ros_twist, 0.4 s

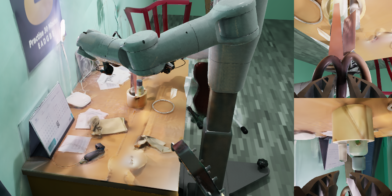R 312 -184 122, 58 78 -24, -80 60 5, 16. L 372 -65 214, -45 -65 -61, 82 -57 0, 12. Camera 132 1123 831, 12 -83 -55, -99 -14 0

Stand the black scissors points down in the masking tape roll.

right_twist: {linear: {x: 0.000, y: 0.000, z: 0.000}, angular: {x: 0.00, y: 0.00, z: 0.00}}
right_gripper: {position: 0.015}
left_twist: {linear: {x: 0.008, y: 0.000, z: -0.109}, angular: {x: 0.01, y: 0.11, z: -0.01}}
left_gripper: {position: 0.000}
